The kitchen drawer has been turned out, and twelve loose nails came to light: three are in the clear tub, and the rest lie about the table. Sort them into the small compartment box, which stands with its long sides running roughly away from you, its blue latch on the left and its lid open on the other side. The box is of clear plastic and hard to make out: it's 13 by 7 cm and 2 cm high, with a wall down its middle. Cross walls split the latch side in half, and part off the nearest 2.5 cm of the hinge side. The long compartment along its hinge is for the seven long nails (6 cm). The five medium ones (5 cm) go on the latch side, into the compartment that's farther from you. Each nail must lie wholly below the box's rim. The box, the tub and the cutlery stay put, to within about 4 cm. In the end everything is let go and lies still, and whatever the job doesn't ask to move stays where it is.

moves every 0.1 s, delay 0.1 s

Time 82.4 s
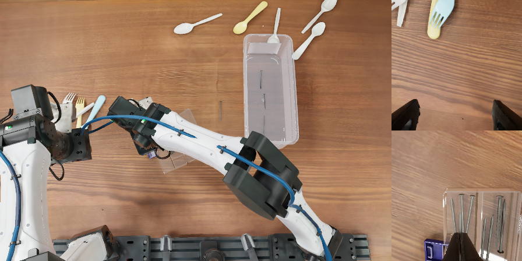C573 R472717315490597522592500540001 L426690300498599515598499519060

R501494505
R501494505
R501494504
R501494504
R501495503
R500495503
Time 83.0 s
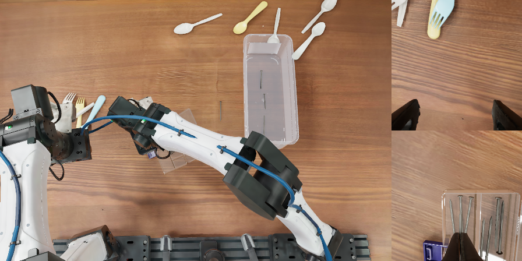C573 R472716316491597523592499539001 L426690300498599515598499519060

R500495502
R500495501
R499495501
R499495501
R499495501
R499495501
R499496500
R499497500
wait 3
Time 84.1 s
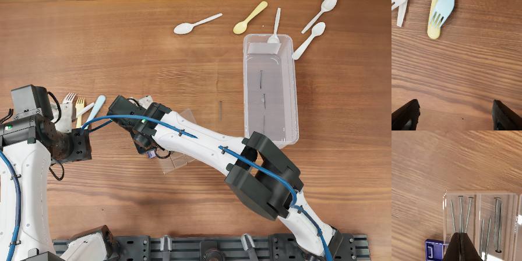C573 R472715316490597524592500539001 L426690300498599515598499519060

R500505501
R501511501500501500500
R501514501
R504517500
R504517500
R504518500499501497500
R505517500499501497500
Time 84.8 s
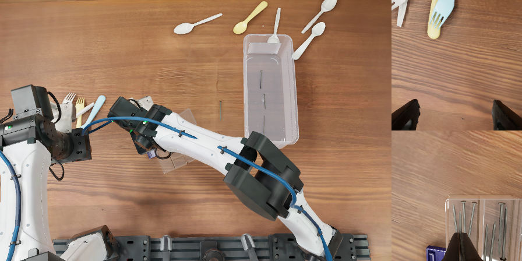C573 R471717317488596525592501539001 L426690300498599515598499519060

R504516500498501497500
R505516499498501497500
R505516499498501497500
R505516499498501497500
R505516499498501497500
R505515499498501497514
R504514498498501497509
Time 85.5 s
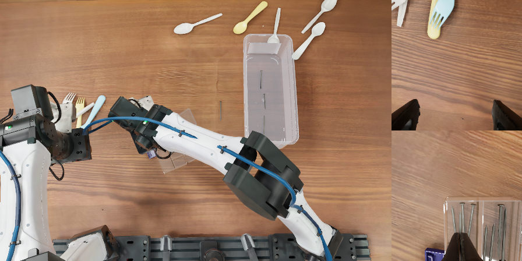C573 R471719317489596524592501539008 L426690300498599515598499519060

R503500498499500498505
R501485499
R501463500500500500500
R497443503500501502500
R497432512501504506500
